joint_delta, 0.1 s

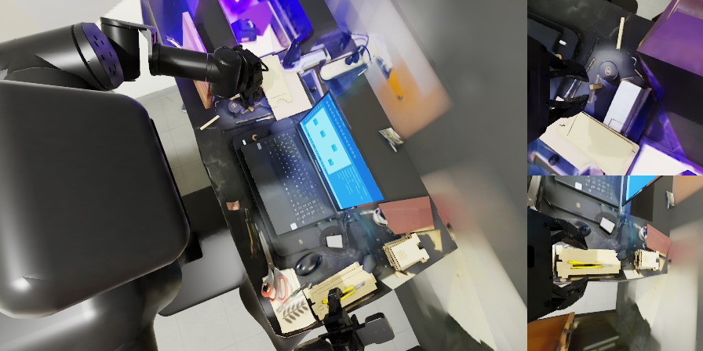R joints 12 -23 -11 -121 -11 77 17, 365 -364 114, 45 6 -89, 12 -99 0, 70. L joints -2 47 -23 -96 149 -46 67, 334 413 49, 1 0 -100, 89 46 1, 33. Camera 200 -84 944, 8 22 -97, 94 -35 0

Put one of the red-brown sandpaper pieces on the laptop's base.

R500500500500500500500501 L496482496548507526477499
